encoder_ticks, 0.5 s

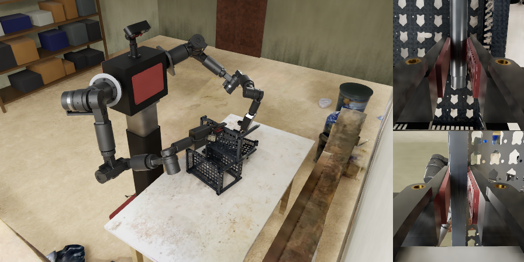R joints -77 92 113 -106 86 79 29, 481 3 345, 18 98 -12, -2 -12 -99, 15. L joints 41 66 -56 -74 -67 102 126, 423 340 34, -26 -3 -96, -6 100 -2, 17. Camera 1064 -1096 1165, -46 68 -56, 83 56 0
1175,3100,3338,840,3030,2944,2378,15,2517,2798,1416,1211,1291,3213,3479,17

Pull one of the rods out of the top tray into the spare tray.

1175,3099,3340,841,3031,2945,2377,0,2520,2797,1417,1203,1295,3212,3480,27
